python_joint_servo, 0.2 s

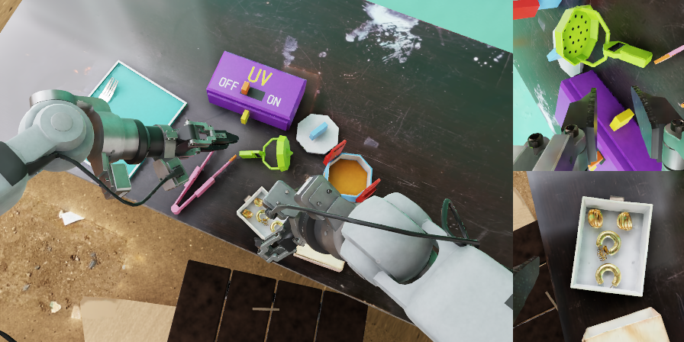R joints 37 64 -87 87 86 -38 -14, 531 50 69, 16 41 -90, 93 -36 0, 100. L joints -17 -38 72 -74 21 -34 10, 638 164 69, 44 -65 -62, -26 57 -78, 24. Camera 368 34 863, 28 8 -96, 28 -96 0
right.servo_j([0.637, 1.112, -1.520, 1.521, 1.506, -0.671, -0.242])
right.gripper.move(0.100)
left.servo_j([-0.305, -0.657, 1.249, -1.292, 0.371, -0.595, 0.172])
left.gripper.move(0.024)

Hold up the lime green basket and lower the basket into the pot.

left.servo_j([-0.323, -0.660, 1.268, -1.296, 0.870, -0.609, -0.111])
